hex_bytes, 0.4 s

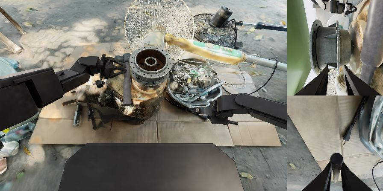R 349 612 219, 20 98 6, 16 -9 98, 16. L -90 439 390, 100 5 -5, -5 100 1, 27. Base. Camera 760, 0 87 50, 100 0 0

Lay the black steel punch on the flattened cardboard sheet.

84A786A568616C173BFFF800800800800800800B75800800800
